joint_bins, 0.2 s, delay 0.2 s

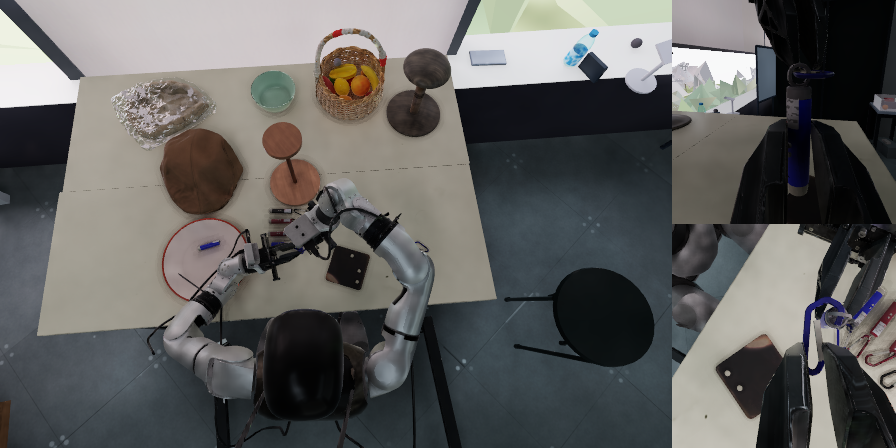R joints -114 -40 86 24 48 10 87, 267 8 193, -32 39 -87, 79 61 -2, 11. L joints -31 54 -49 2 -71 -34 -51, 262 42 150, 23 -94 26, -97 -23 2, 12. Camera 62 -43 989, 30 -1 -95, -1 -100 1

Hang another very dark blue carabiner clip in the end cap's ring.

128 127 129 127 129 128 128 0 128 128 128 128 128 128 128 0
